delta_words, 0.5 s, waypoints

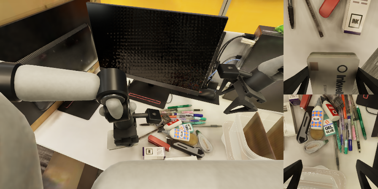R 271 346 302, -43 90 6, 12 0 99, 79. L -44 444 234, 8 100 2, 14 1 -99, 69. Base. Camera 538, 0 72 69, 100 0 0

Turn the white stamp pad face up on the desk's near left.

R tipaway 0 L left 17 down 52 near 9 tipnear 2 ccw 1 tipleft 7 close 6 B500500500
